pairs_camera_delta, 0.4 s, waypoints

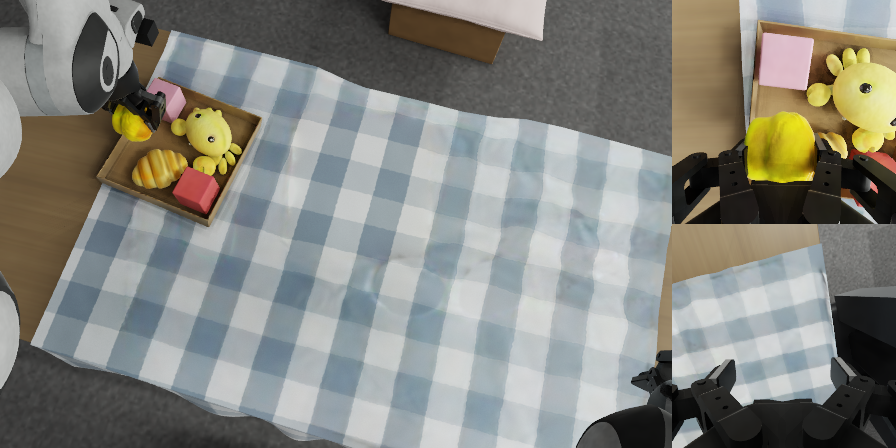R 313 214 624, 0 34 94, -46 84 -30, 85. L -315 -167 920, -2 34 94, 96 27 -8, 45. Camera 903, 0 -34 -94

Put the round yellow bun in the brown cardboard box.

R: position x=+0 y=+0 z=+0 | L: position x=+2 y=+5 z=+33 rotation rx=-0.3 ry=+1.5 rz=+0.2 grip=-40
